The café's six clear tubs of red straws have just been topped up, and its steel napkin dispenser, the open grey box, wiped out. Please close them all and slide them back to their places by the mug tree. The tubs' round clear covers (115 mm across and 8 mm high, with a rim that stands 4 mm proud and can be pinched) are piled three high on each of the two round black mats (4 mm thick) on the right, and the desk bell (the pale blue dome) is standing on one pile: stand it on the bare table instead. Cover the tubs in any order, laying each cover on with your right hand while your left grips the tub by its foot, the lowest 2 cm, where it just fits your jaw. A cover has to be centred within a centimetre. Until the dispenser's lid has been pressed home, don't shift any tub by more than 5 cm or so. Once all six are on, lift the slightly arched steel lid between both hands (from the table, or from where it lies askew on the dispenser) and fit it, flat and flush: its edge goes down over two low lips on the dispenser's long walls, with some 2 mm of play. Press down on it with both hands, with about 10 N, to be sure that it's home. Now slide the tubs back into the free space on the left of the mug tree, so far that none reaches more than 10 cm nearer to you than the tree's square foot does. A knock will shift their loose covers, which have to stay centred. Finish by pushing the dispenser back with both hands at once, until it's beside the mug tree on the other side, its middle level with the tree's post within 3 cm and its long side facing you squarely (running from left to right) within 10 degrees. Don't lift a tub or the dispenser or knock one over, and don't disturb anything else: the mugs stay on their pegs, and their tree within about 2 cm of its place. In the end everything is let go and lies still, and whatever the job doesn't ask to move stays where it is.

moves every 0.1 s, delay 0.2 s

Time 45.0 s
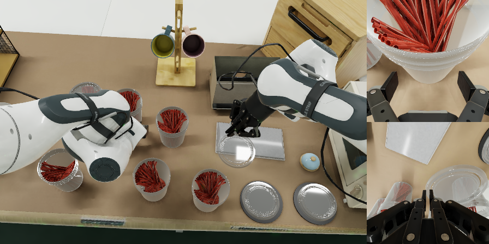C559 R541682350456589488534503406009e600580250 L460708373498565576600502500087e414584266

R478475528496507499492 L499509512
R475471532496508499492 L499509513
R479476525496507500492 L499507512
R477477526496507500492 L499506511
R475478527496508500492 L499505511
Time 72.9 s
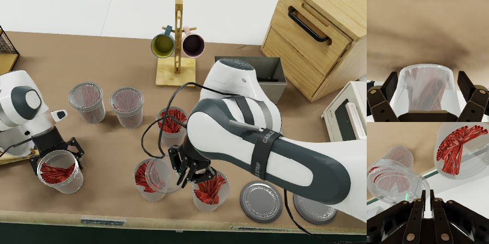C559 R504675308474590464582501443011e595580244 L418714325533576444586500551087e404585271

R453495499497508500490
R451495500497509500490
R446494500497509500490
R454494499497508500490
R452495498497508500490
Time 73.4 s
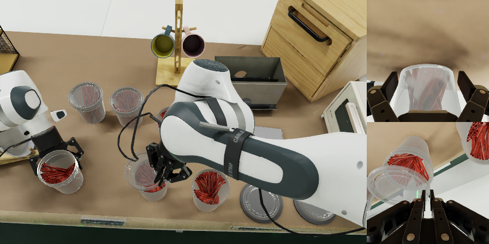C559 R488675309471590466578501437011e589580249 L418714325533576445586500551087e404585271

R450495499497508500490
R446495499497509500490
R454495498497508500490
R453496499497508500490
R451496500497508500490
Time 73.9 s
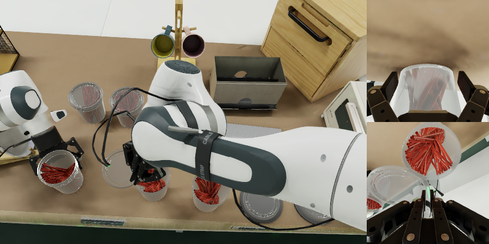C559 R473675309469590468573501431011e582582255 L418714325533576444586500551087e404585271

R447495500498509500490
R455496500498507500490
R458496500498507499490
R459497502499507499490
R457496502499507499490 L500500500500500500460
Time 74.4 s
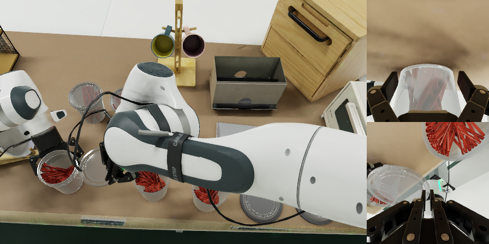C559 R458675309465589470567501426011e575584260 L418714325533576444586500551087e404585271

R454496501499508499490 L500500500500500500460
R453496501499508499490 L500500500500500500460
R452497501498508499490 L500500500500500500460
R453497501498507499490 L500500500500500500460
R454498502498507499490 L500500500500500500460
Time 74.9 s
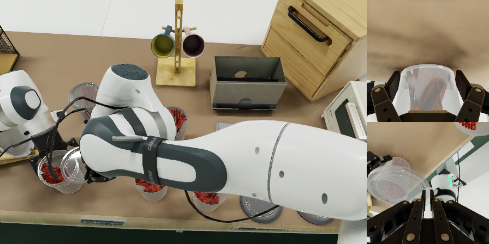C559 R444675310463589473561502421011e568589265 L418714325533576444586500551082e404585271

R464498502499506499490
R468500502499506499490
R472501502499505499490
R476501502499505499490
R479503501499504499490
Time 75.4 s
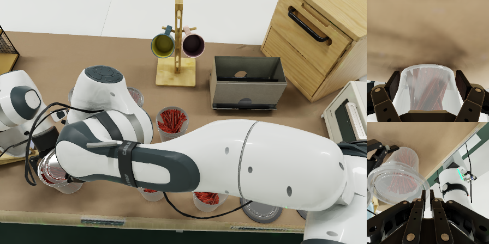C559 R431676310462589475557501418011e560594270 L418714325533576444586500551082e404585271

R482504501499504499490
R485504501499504499490
R488502501499503499490
R490502501499503499490
R492502502
